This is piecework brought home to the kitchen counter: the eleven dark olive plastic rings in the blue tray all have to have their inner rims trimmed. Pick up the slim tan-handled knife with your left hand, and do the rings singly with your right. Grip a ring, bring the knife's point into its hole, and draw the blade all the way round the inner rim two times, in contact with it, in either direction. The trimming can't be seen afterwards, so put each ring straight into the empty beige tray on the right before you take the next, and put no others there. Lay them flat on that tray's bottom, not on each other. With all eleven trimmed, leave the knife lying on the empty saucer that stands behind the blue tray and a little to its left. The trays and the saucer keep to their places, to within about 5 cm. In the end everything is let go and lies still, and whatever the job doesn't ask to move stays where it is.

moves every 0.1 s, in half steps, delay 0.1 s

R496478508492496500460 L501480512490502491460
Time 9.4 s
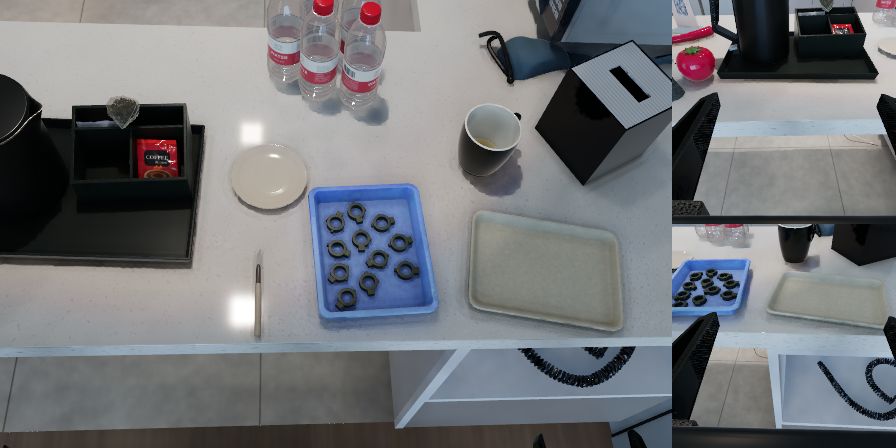C561 R581677281493506600600503507101 L417675274496503600600502504101

R489454517482492499460 L503462524481504485460
R475426551470486496460 L515440565465506478460
R468412578462484494468 L527436600453508475465
R462428608458484492480 L533458630449500481477
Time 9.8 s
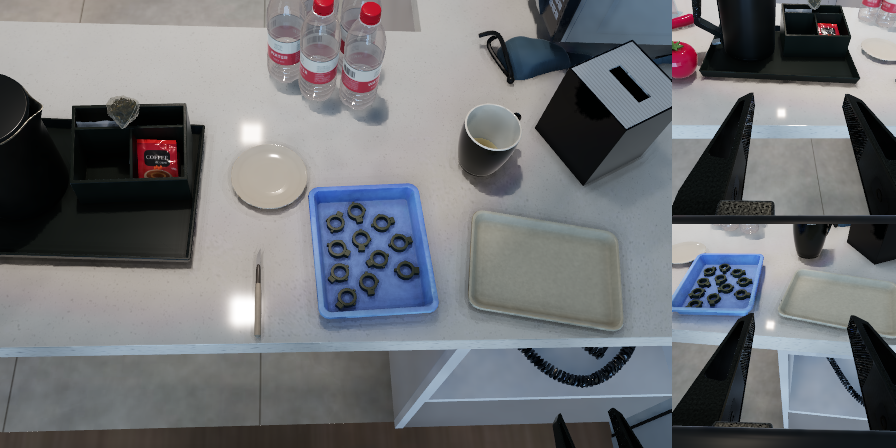C561 R576665289485522596599503515044 L418665282499517599599490503043

R453448622460484492492 L566474650447508485491
R431480626462478492500 L606502656450514491500
R435498629466484492500 L616520658452508497500
R429522624468484490500 L632548649456506504500
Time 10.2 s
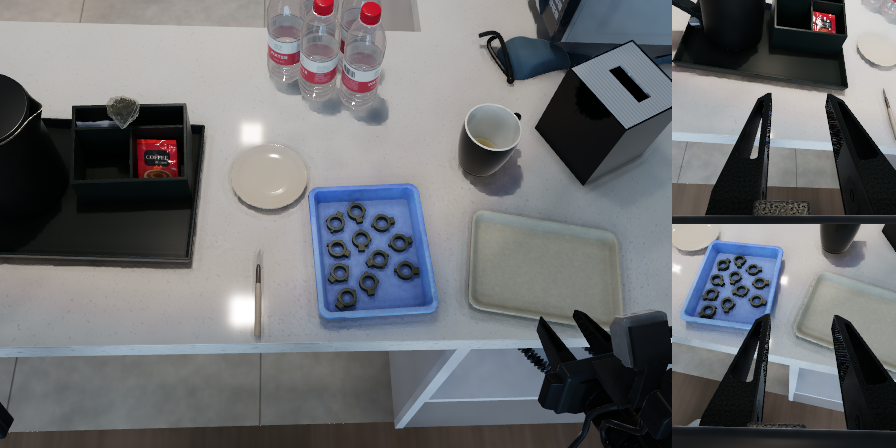C561 R566658313477545586597502525036 L427660303503538592598482505034

R427536620470486490500 L639566638462504506500
R424556612470486490500 L646586616465506510500
R424568606472486490500 L645598598471506512500
R423582596475488489500 L636606571475506513500
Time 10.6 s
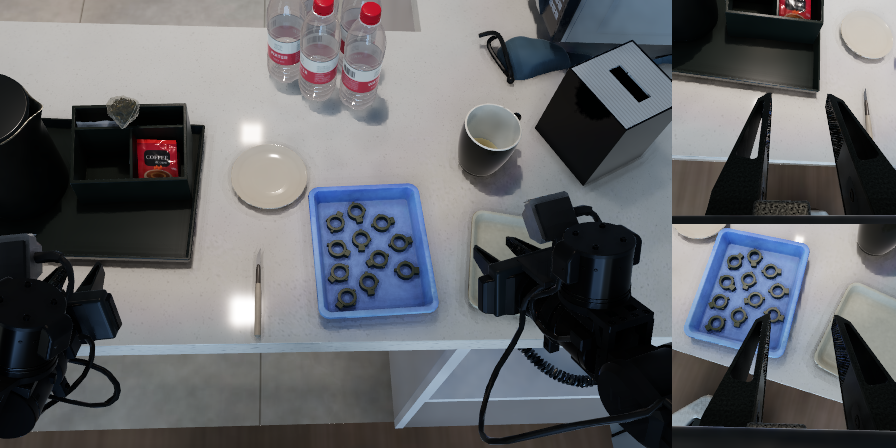C561 R553667336474562574595501533036 L450669324502554584599485507034

R423590588477488489500 L627608551479504513500
R422602574477486489500 L620610535483504513500
R424610566478488491500 L619612524487504513500
R427616554478488491500 L612618510489504515500
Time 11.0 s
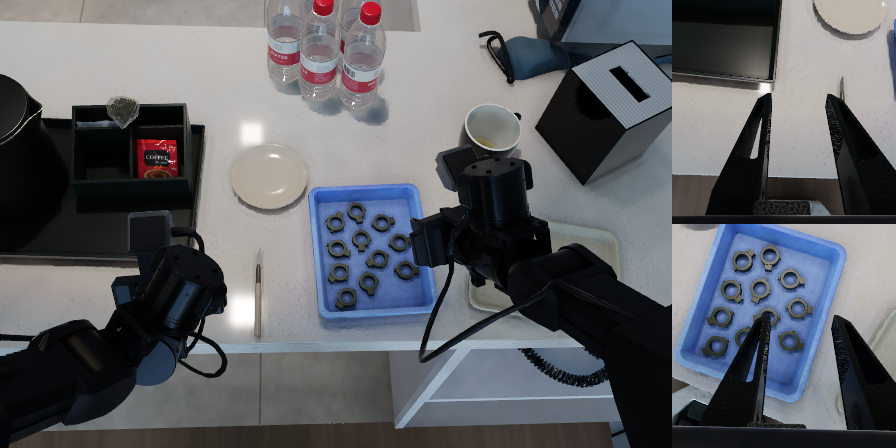C561 R538685351473573562592500540036 L471687333498561579599492508034

R429620546478488491500 L608620502491506516500
R444598531484492491500 L584602495491506512500
R459574520488494493500 L563580491493504510500
R477534509494496498500 L532542494498502506500
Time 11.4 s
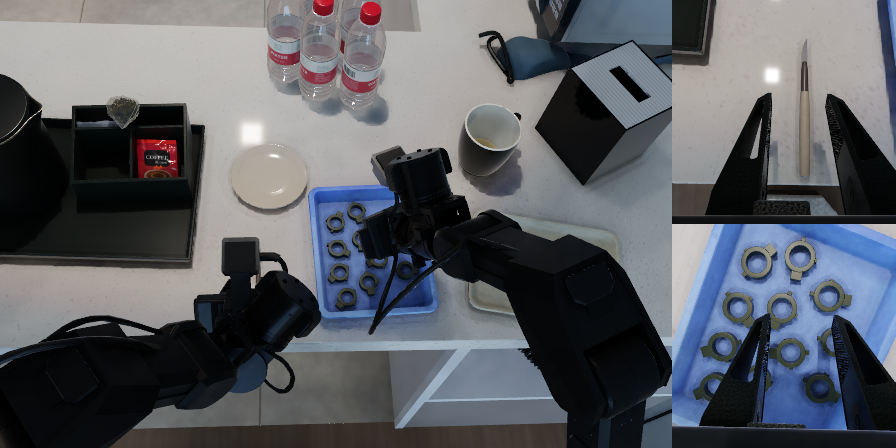C561 R528705358474582552589500545036 L487705333495564576600500506034

R490508503 L516518495
L506502498
L504498498
L504496498
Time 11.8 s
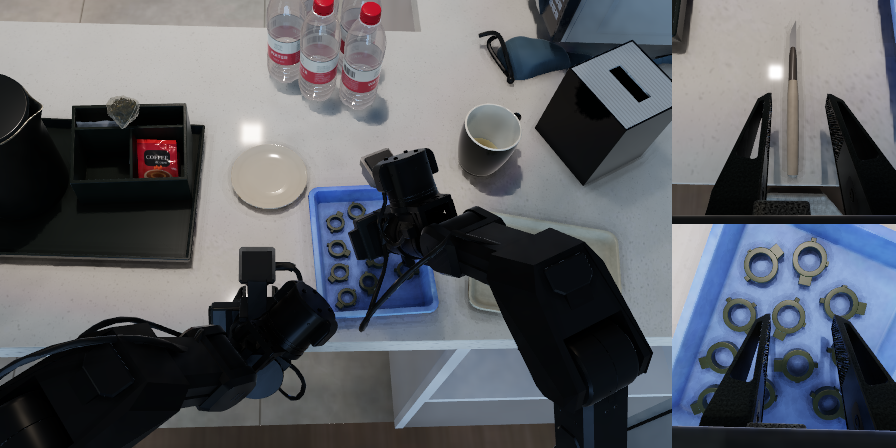C561 R527706359474582551589500545036 L488707332495565576600502505034

L504496498
L504496500
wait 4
L497520516500500500492
L492542532500500500492
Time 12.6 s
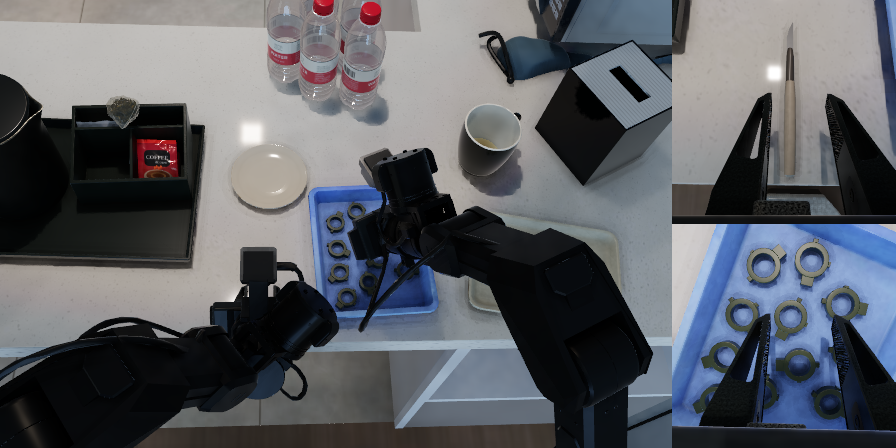C561 R527706358474582551589500545036 L490707333496564577600500505031

L488560529498500502495
L485570521
L490558507
L490546501
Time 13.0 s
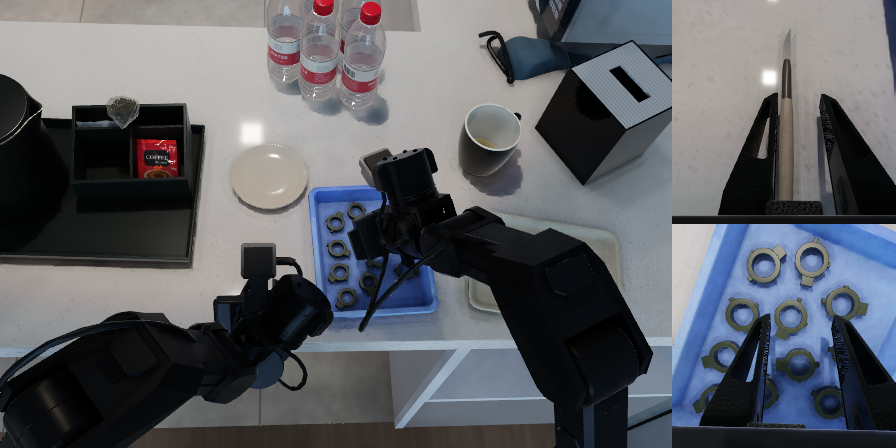C561 R527706358474582551589500545036 L489716338496564577600499506027

L492528498
L494514498
L494508498
L494508498
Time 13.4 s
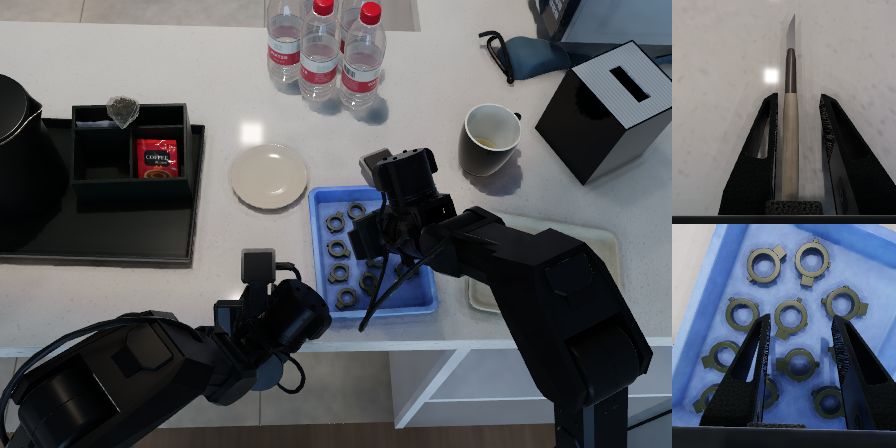C561 R527706358474582551589500545036 L489718338496564577600499506027

L494508498
L494508498
L496508500
L496506500
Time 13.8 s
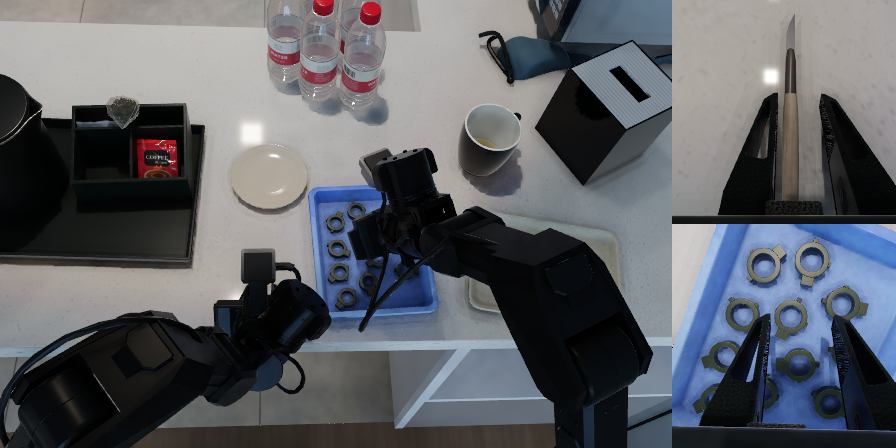C561 R527706358474582551589500545036 L489718338496564577600499505027

L496506500
L496506498
L496506498
L496506498
L496506498
L496504498
L498504498
L498504498
L498504500
L498504500
L498504500
L498504500
L498504500
L498504500500500502474
L498504500500500502474
L506504498498502498487
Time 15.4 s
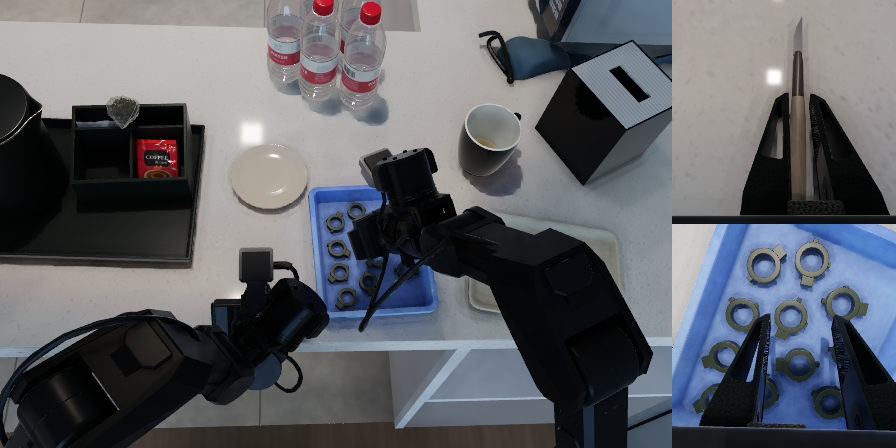C561 R527706358474582551589500545036 L487718338495563577600501506009

L508504496498502498492
L508504496498502498492
L508504496500502498492
L508504496
L508504496
L508504496
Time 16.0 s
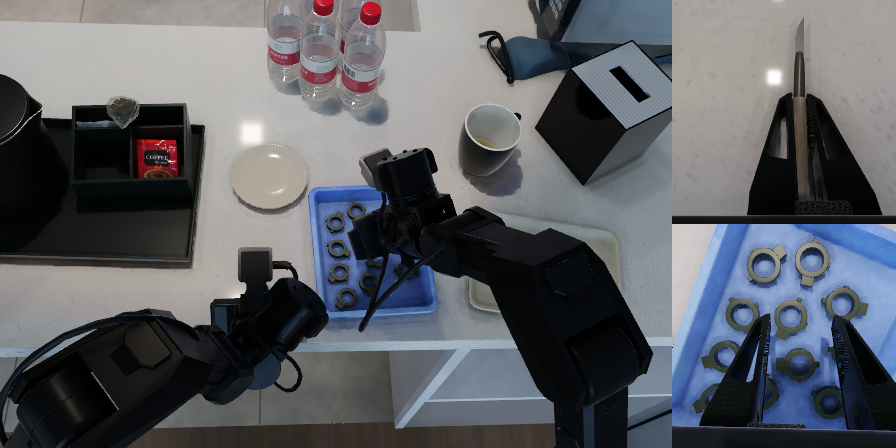C561 R527706358474582551589500545036 L487718338495563577600501506009

L508504496
L506480496
L506456496
L504436500506528494492
L508420508519552483492
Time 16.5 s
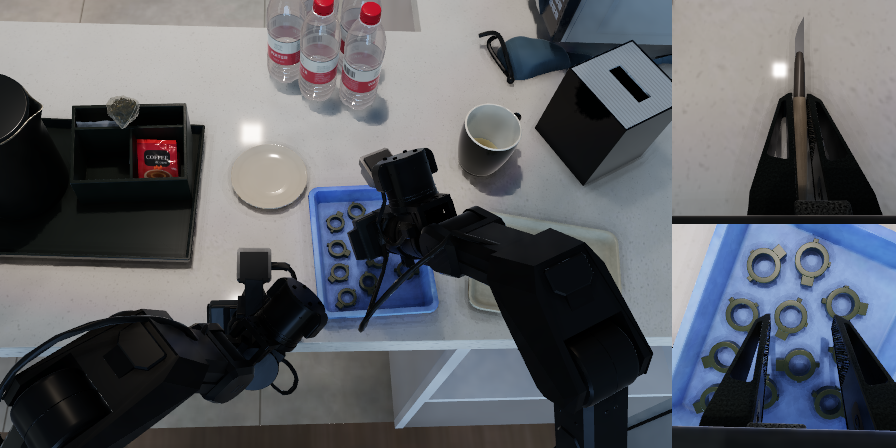C561 R527706358474582551589500545036 L487717336500567574600504496009

L491414514527556475492
L483418513527556477492
L477428513527556479492
L473432515527554477492
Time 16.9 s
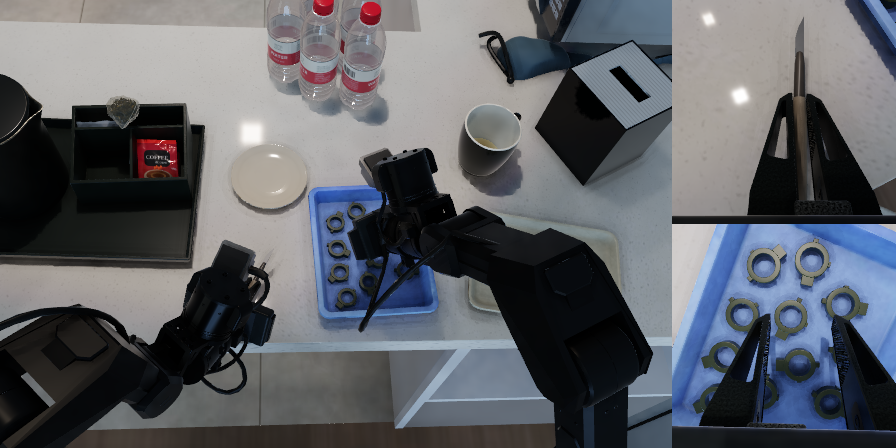C561 R527706358474582551589500545036 L486709336542556571588495452009

R496526502 L467440516527554479492
R490550503 L465446518527554481492
R492562498 L461450520527554483492
R496560494 L457456522527554483492
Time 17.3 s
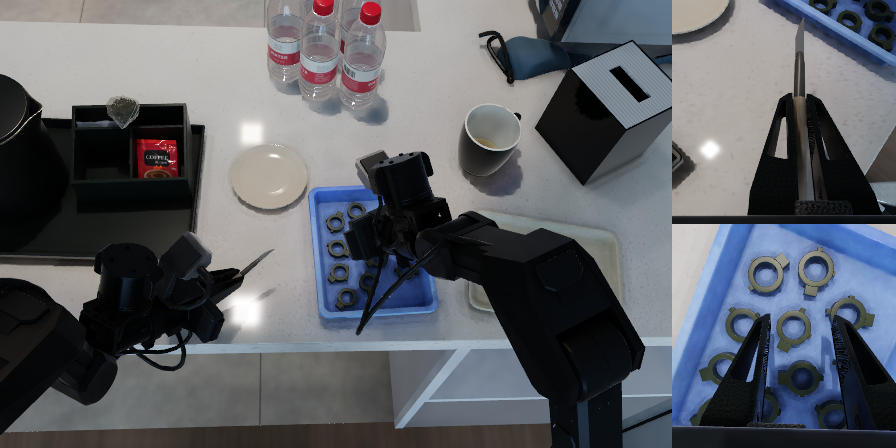C561 R525712359473581552589500546036 L480703335576542550557493418009

R500540498 L463460524523538487492
R502528500 L466464528519524491492
R502518498 L487468519514512495492
R502510498 L499472520512502497492
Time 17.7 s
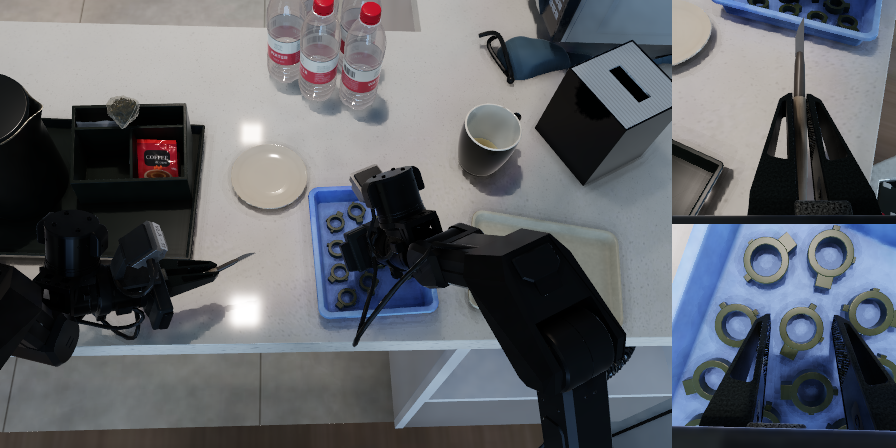C561 R525717359473581551589500546036 L474700337588533535538496408009

R502506498 L505474512512500499492
R502504498 L507474512512500499492
R502504500 L507472512512500499492
L507474512512500499492
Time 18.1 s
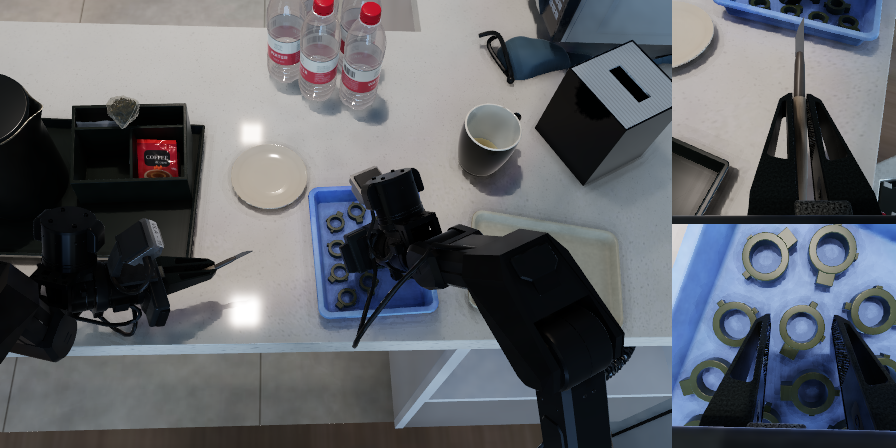C561 R525717359473582551589500546036 L474700337588533535538496408009

L506478508510500499492
L504484506
L502490502
L502496502
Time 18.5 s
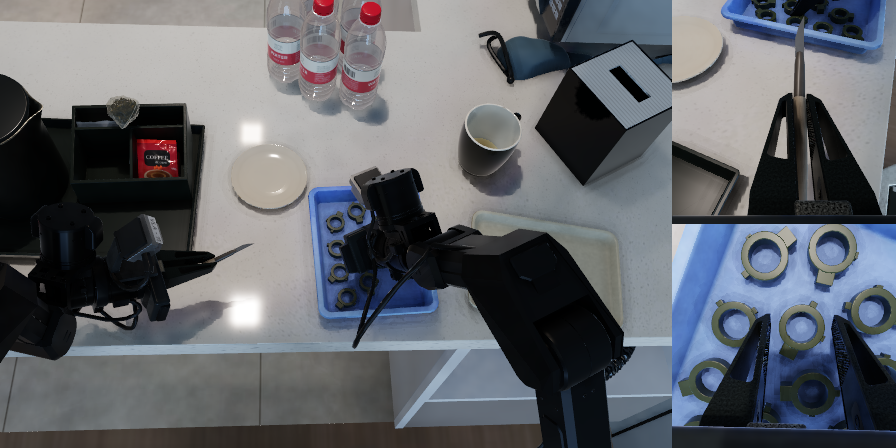C561 R525717359473582551589500546036 L474698338588531536539499408009

hold
hold
hold
hold
R500500500500500500464
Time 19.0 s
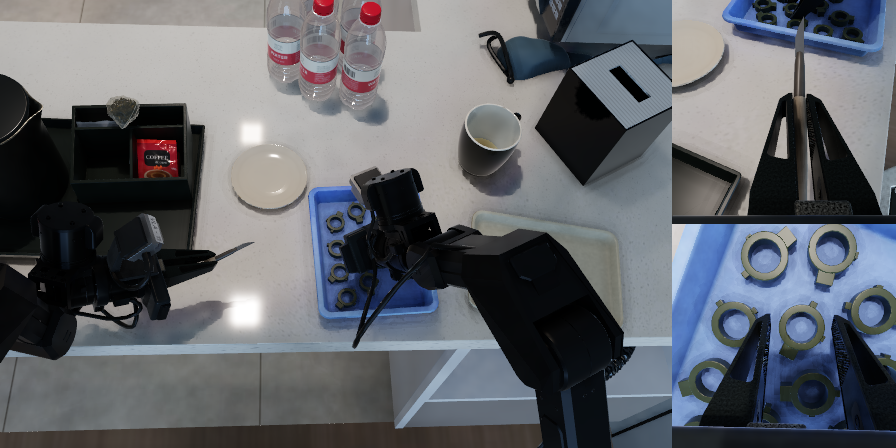C561 R525717359473582551589500546036 L474698339588531536538500408009

R500500498500500500464
R500500498500500498474
R500500498500500498474
R500500500500500500474
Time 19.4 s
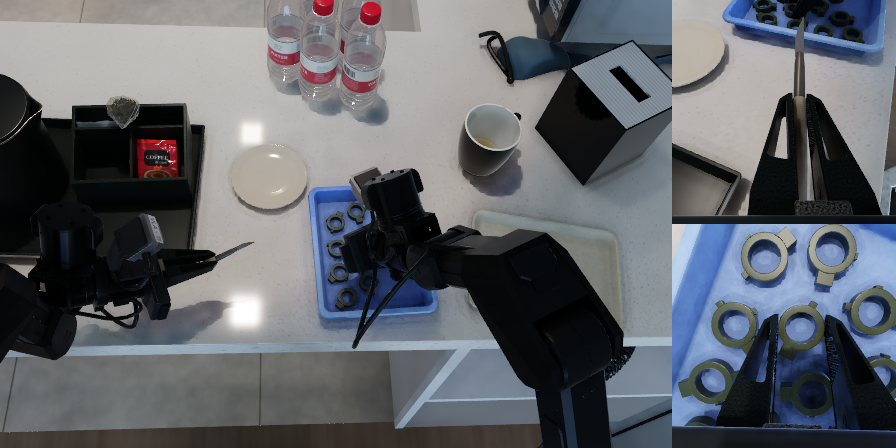C561 R525717359473581552589500546027 L474697339588531537538500408009

hold
hold
R500470500
R500442498
R492418496490502530490
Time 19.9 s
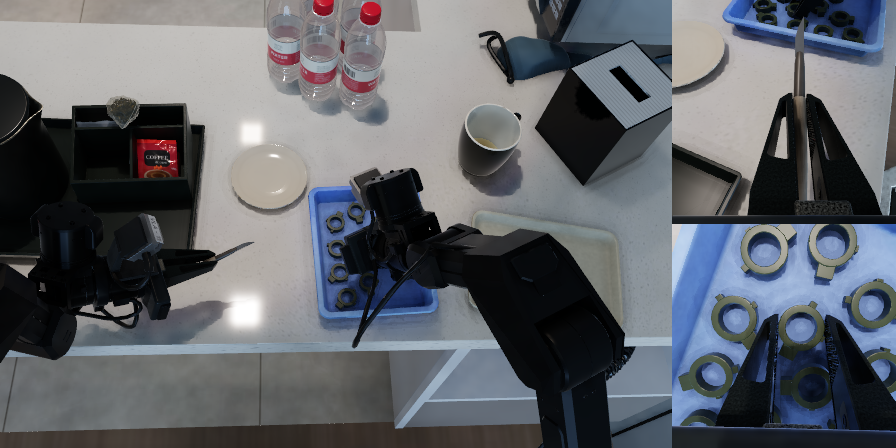C561 R524712357471583548589504546027 L474697339588531537538500408009

R484404493481506557490
R495420488474510565490 L526500497
R493432482474510565490 L552500497
R488446469473508563490 L597500491
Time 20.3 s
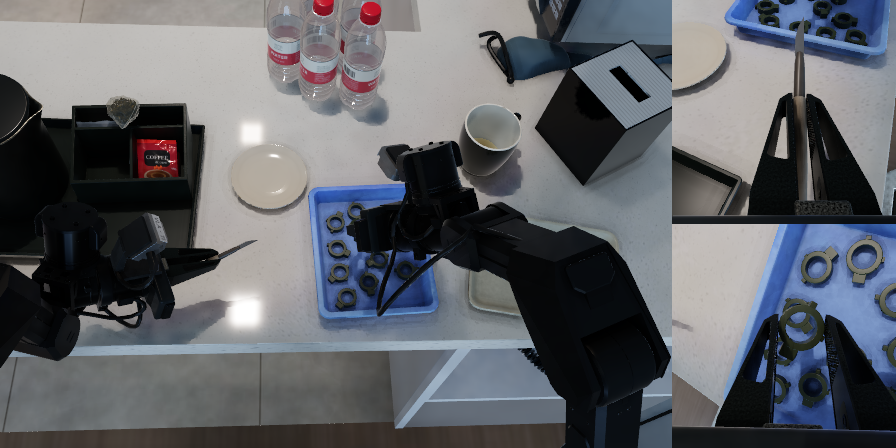C561 R521698354441572537580546538027 L478697339587531538539501408009

R484452461473508563490 L623504493
R486460465479506549490 L607504488498506500492
R490466469486504535490 L575506488498506500492
R495478484495502518490 L532506496
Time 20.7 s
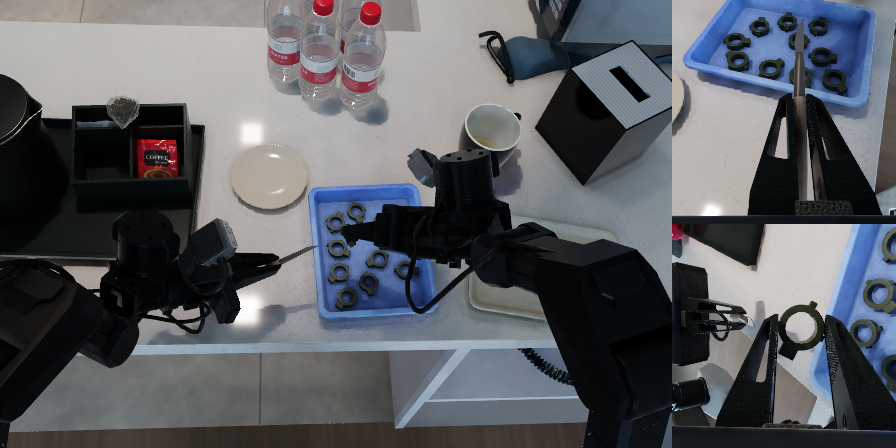C561 R517691346420552529559577524027 L497697338588531536538501407009

R502492494 L510504499
R502496502 L500504500
R502496502
R502494502
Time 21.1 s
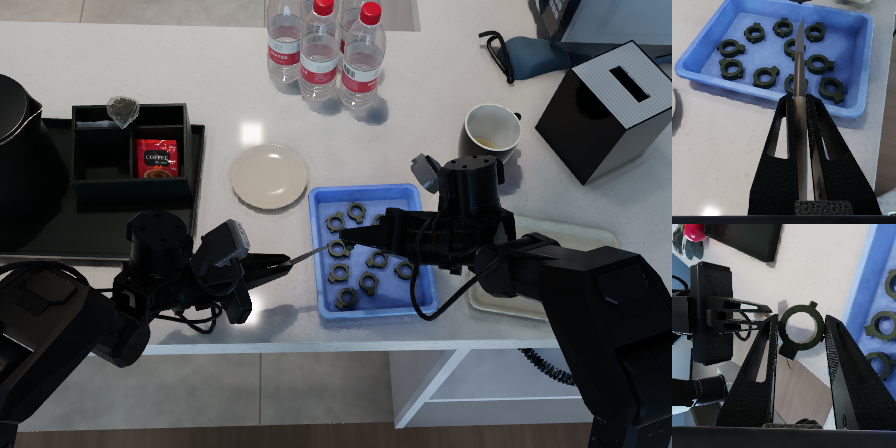C561 R517690345419551529557579523027 L499697338588531536538501407009

R502494502
R502496502
hold
hold
hold
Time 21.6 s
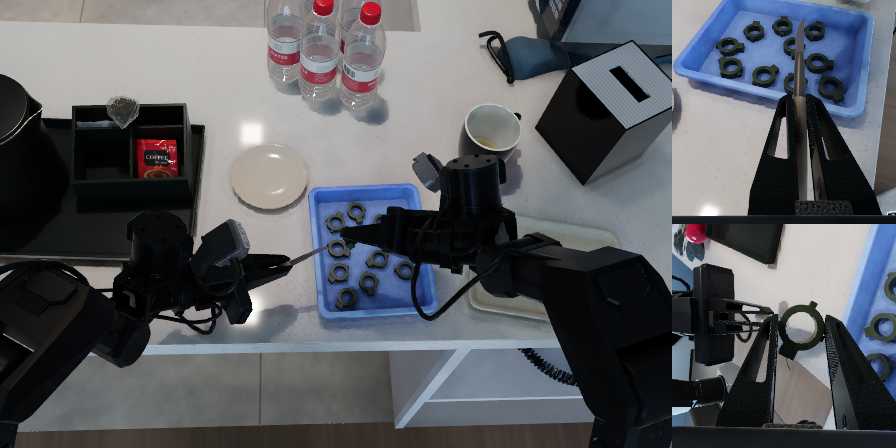C561 R517689346419550529557579524027 L498697338588531536538500407009

L514496505
L530490510
L536486510
L532486508
L524490507
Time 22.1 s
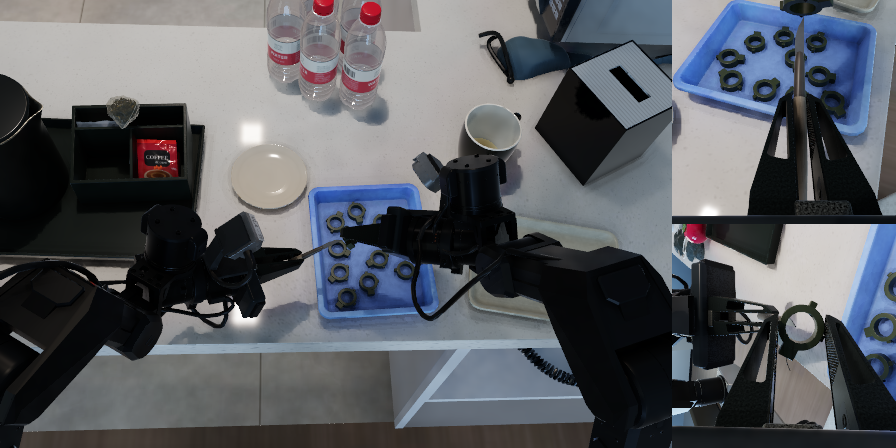C561 R517689346419550529557579524027 L503695340588531536538500408009

L524490505
L516494503
L508498498
hold
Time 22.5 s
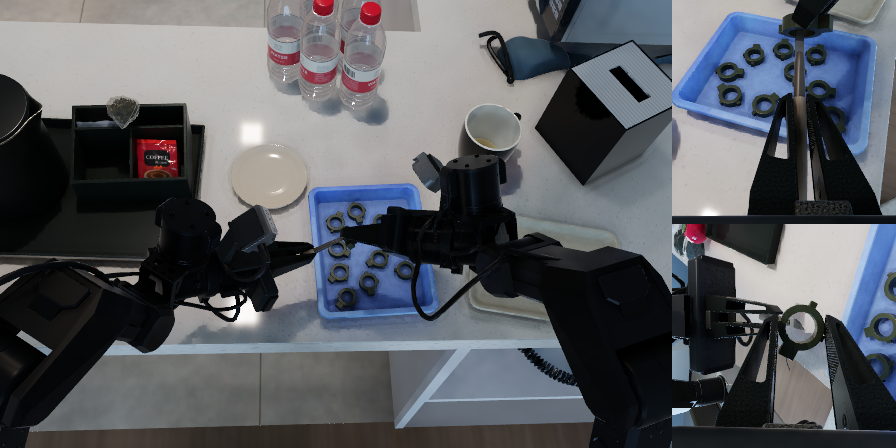C561 R517689346419550529557579524027 L506694341588531536538500408009

hold
L505500490
L509498482
L513506485
L515512491
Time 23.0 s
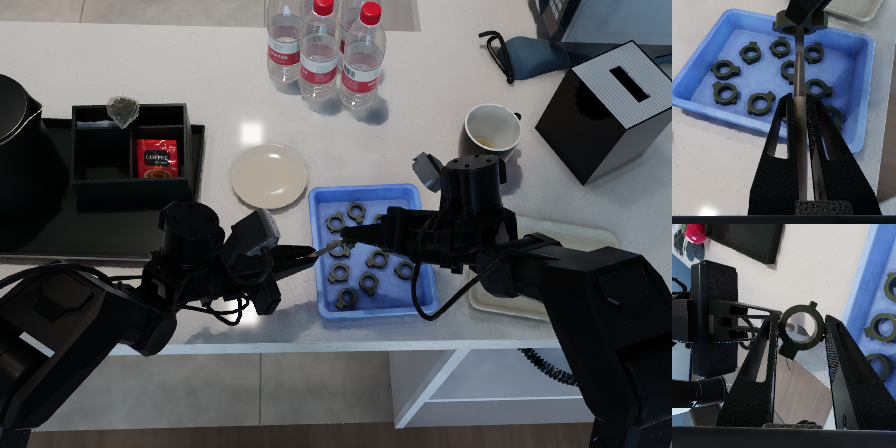C561 R517689346419550529557579524027 L507695340587531537539500408009

L510516505
L503520512
L497512518
L489506521
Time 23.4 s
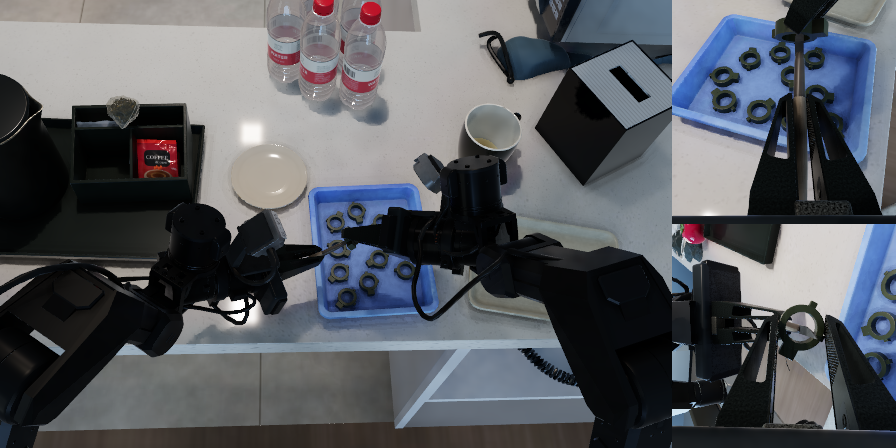C561 R518690346419551530558578523027 L509695341588530536538501407009

L483498519
L481490515
L482482507
L482476499
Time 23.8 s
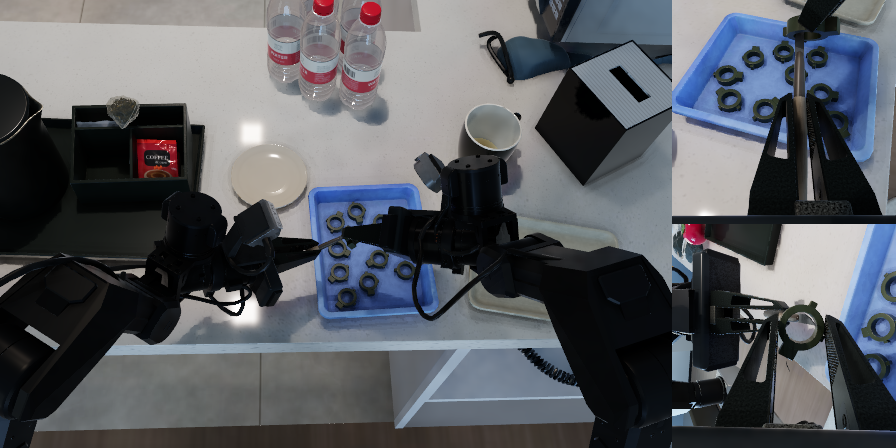C561 R517689346419550530557579524027 L507695343588532534537498407009

L486476491
L493476484
L499484478
L505490476
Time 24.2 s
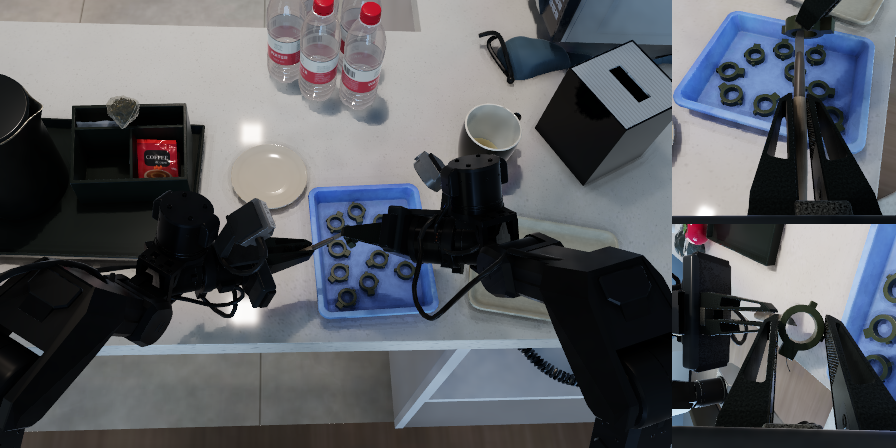C561 R517689346418550529557579524027 L505693341587532536539499408009

L513500477
L517506481
L517514489
L516520495
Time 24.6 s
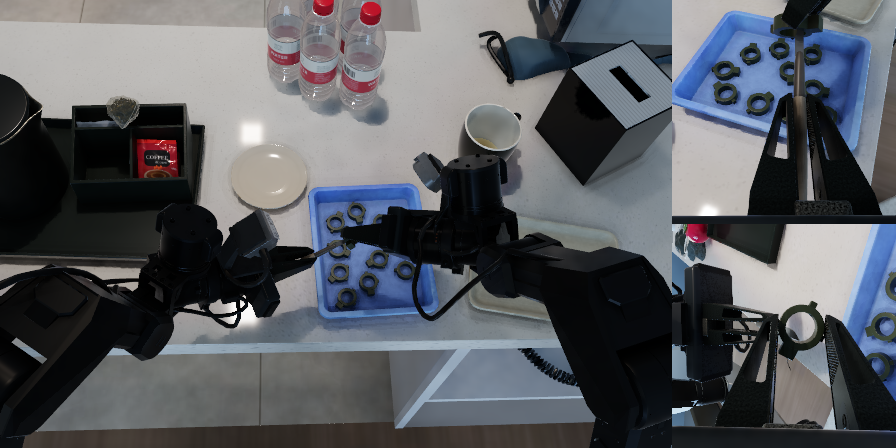C561 R517689345419550529557579523027 L507693339587531538540501408009

L514522503
L509524511
L503514518
L495510522
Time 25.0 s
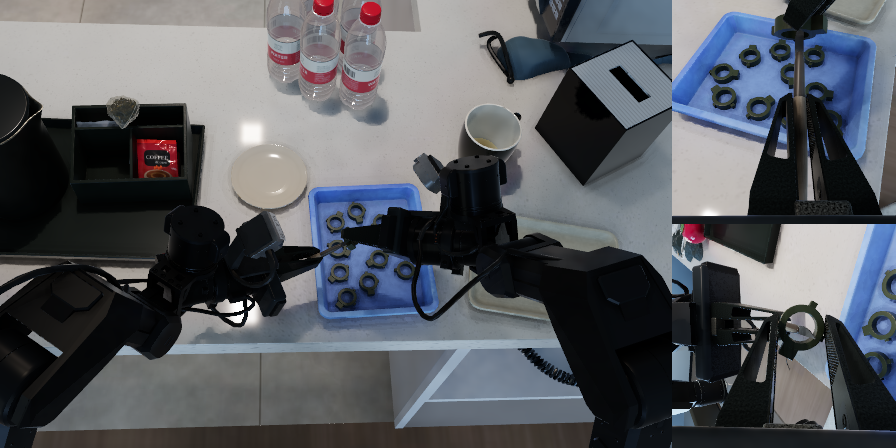C561 R517690346419551529558578523027 L509696341588530537538501408009

R498496500 L489502519
L483496519
L483486511
L480480507
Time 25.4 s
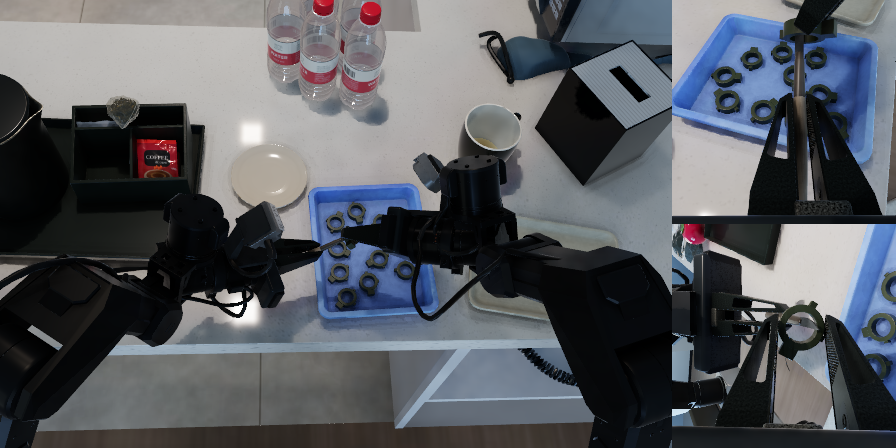C561 R517690346419550530557578524027 L508695343589531534537499407009

L484478497
L486474491
L495480482
L501484476
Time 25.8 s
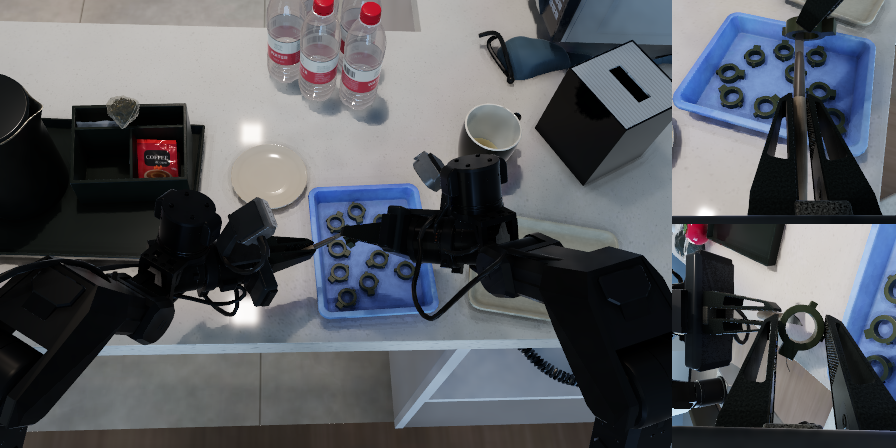C561 R517689346418550530557579524027 L505693341588532535538499407009

L507494476
L513500477
L515508483
L519514489
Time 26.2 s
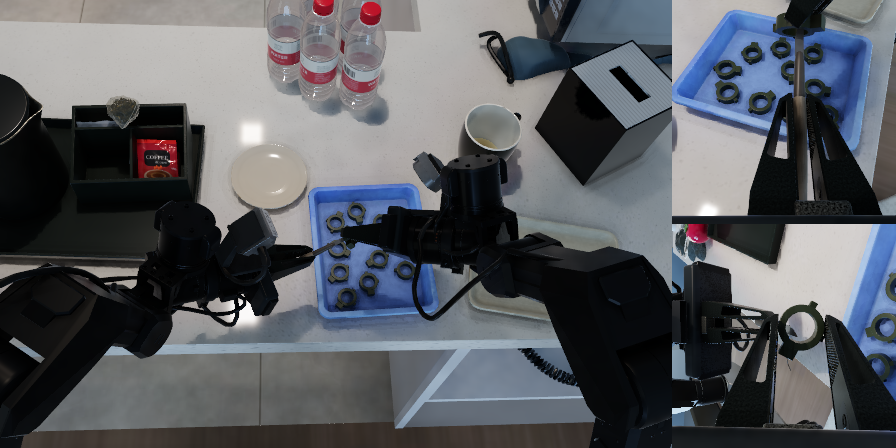C561 R517689345419550529557579524027 L506694339587532538540500408009

L516520497
L514524503
L507520512
L503514518
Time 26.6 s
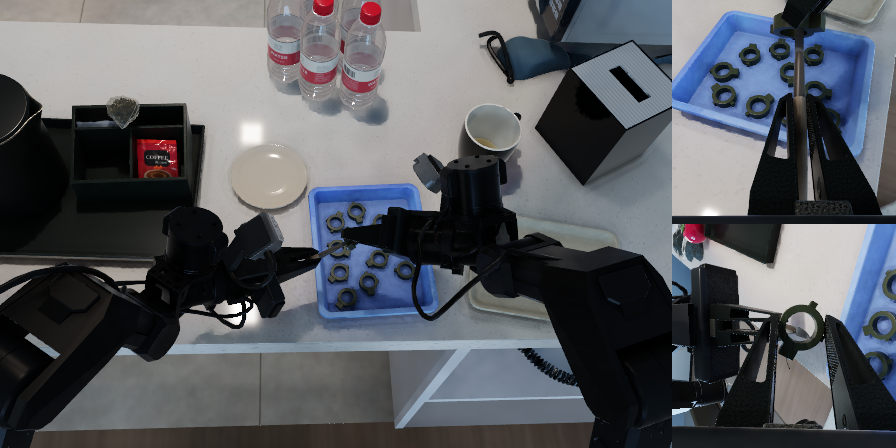C561 R517690346419551529558578523027 L508696340588531537539501408009

L495506520
L489502519
L483494515
L481486511
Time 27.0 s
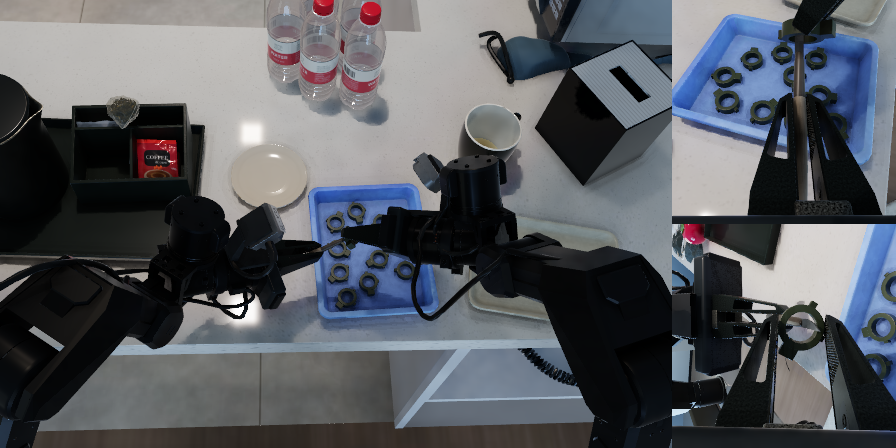C561 R517690346419550530557578523027 L508695343589531535537499407009

L488488495
L499492482
L503496482
L503496488
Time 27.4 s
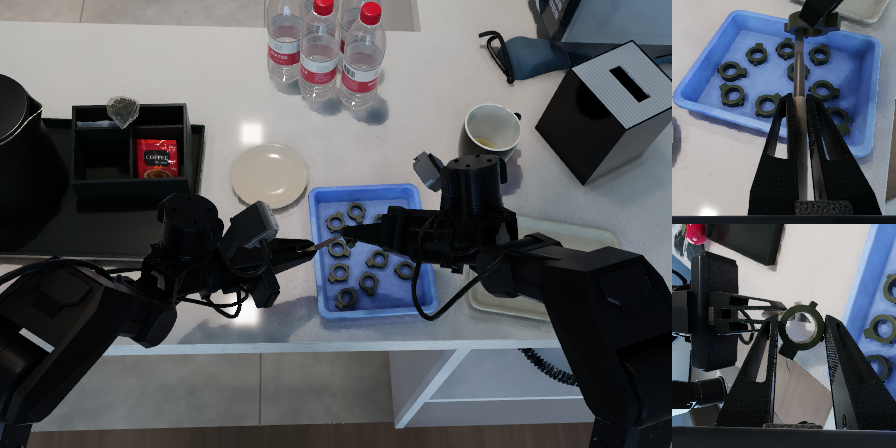C561 R517689346419550529557579524027 L507695341588532536538500408009

L500496496
L500496498
L500496498
L500496498
hold
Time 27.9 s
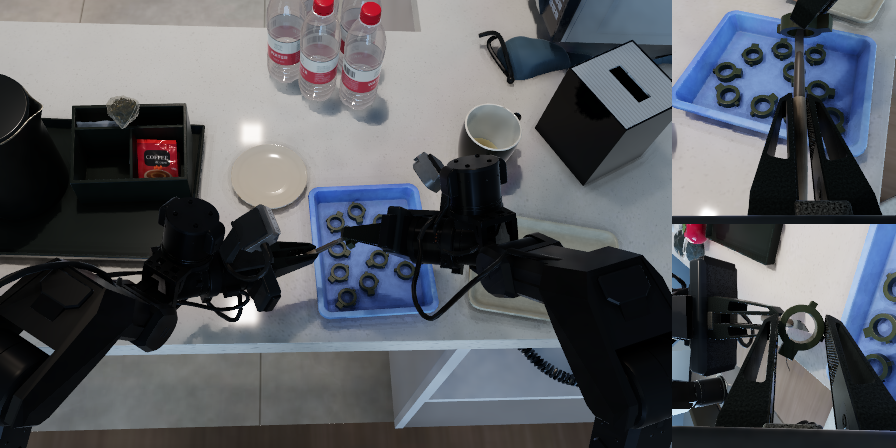C561 R517689346419550529557579524027 L507694341588531536538500408009

hold
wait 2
R526492509 L482508493
R549484517500502496490 L465514486
R599494527503512484490 L427520484
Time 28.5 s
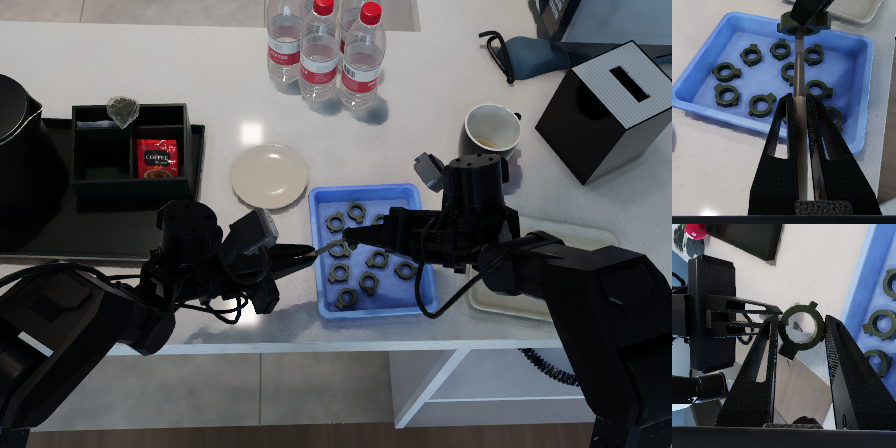C561 R521689346419552528558578523027 L505695339588531536538500407009

R631506525505518474490 L392518490
R651520522504524466490 L374510503
R651524518504524462490 L371500509
R649524516504526458490 L397494512
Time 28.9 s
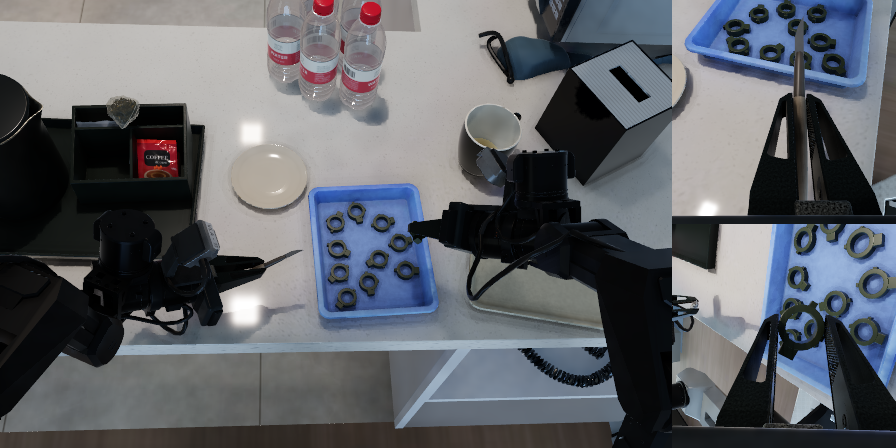C561 R547693350437567539577561518027 L484698337589531534536500407009

R649524516506528456490 L425494512
R649522514506528456490 L464496506
R650526512504528456490 L484500501
R648528510504526458490 L496502500
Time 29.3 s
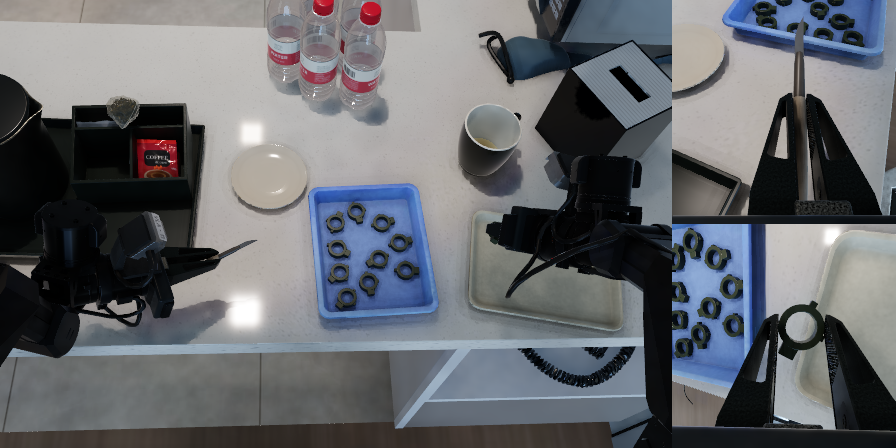C561 R577698354470580552594533504027 L475697339588531536538500408009

R648528510504526458490 L498502498
R646542510504524462490
R640556510504520468490
R600576503501516478490
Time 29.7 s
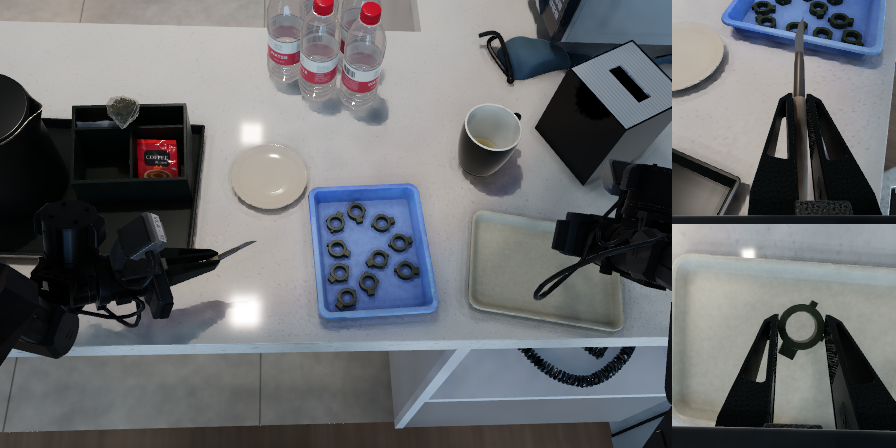C561 R605704357501581558599506490027 L475697339588531536538500408009

R560588497499512488490
R520570493496504496490
R508546492
R504518498
